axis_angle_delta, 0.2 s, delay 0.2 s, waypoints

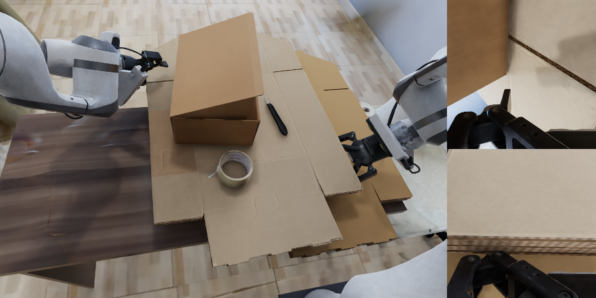R 382 -446 60, -3 79 -61, 100 4 0, 88. L 769 46 105, 42 -71 -57, -2 62 -79, 88. Camera 78 5 718, 51 -17 -84, -17 -98 10

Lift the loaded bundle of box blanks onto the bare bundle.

right position: 0.3 -6.1 -0.5; rotation: 0.88 0.17 0.45 3.1
left position: -1.7 -10.0 1.8; rotation: -0.99 0.11 -0.11 1.8
